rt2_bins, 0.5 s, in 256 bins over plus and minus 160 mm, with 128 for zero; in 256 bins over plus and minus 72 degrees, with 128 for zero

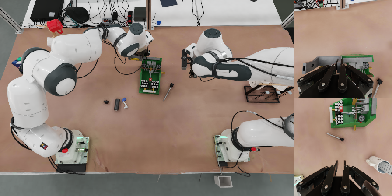R 396 -262 190, -1 0 -100, 100 -10 -1, 24. L 572 63 147, 25 -4 -97, -12 -99 1, 11. Camera -88 20 1054, 35 1 -94, 0 -100 -1

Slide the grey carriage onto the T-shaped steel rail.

0 128 128 128 128 128 128 188 129 128 128 128 127 129 255
